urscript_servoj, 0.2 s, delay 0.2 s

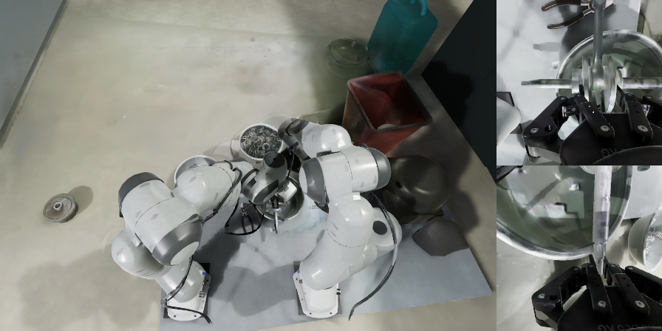R joints 24 15 -17 -134 56 126 -39, 459 -97 82, -14 59 -79, -1 80 60, 14. L joints -44 -2 -7 -146 -6 147 45, 291 -102 132, 0 -8 -100, 100 1 0, 47. Camera -157 24 1217, 50 -1 -87, -2 -100 0
servoj([0.4106, 0.2667, -0.3027, -2.3326, 0.9719, 2.2039, -0.6804]) # right
rq_move(215) # right
servoj([-0.7674, -0.0423, -0.1149, -2.5516, -0.1056, 2.5638, 0.7781]) # left
rq_move(119) # left

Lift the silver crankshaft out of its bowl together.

servoj([0.4123, 0.2112, -0.3109, -2.3403, 0.9323, 2.1838, -0.6353]) # right
rq_move(255) # right
servoj([-0.7612, -0.0867, -0.1190, -2.5390, -0.1055, 2.5007, 0.7773]) # left
rq_move(238) # left
